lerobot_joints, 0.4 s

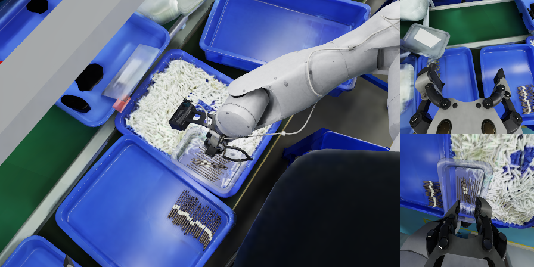R joints -9 -22 -7 -120 11 44 46, 347 -218 105, 19 17 -97, 10 -98 -16, 34. L joints 89 -85 -93 -127 78 -6 -63, 458 240 208, 82 -12 -56, -14 -99 2, 121. Camera 207 43 1021, 19 -28 -94, -83 -56 0
{"right_j1.pos": -8.9, "right_j2.pos": -22.3, "right_j3.pos": -7.0, "right_j4.pos": -119.6, "right_j5.pos": 10.6, "right_j6.pos": 44.1, "right_j7.pos": 46.3, "right_grip.pos": 28, "left_j1.pos": 89.4, "left_j2.pos": -85.3, "left_j3.pos": -93.0, "left_j4.pos": -126.9, "left_j5.pos": 78.2, "left_j6.pos": -6.0, "left_j7.pos": -62.7, "left_grip.pos": 100}

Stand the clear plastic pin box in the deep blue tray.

{"right_j1.pos": -13.9, "right_j2.pos": -12.2, "right_j3.pos": -4.6, "right_j4.pos": -122.5, "right_j5.pos": 17.3, "right_j6.pos": 40.5, "right_j7.pos": 35.6, "right_grip.pos": 31, "left_j1.pos": 89.4, "left_j2.pos": -85.3, "left_j3.pos": -93.0, "left_j4.pos": -126.9, "left_j5.pos": 78.2, "left_j6.pos": -6.0, "left_j7.pos": -62.7, "left_grip.pos": 100}
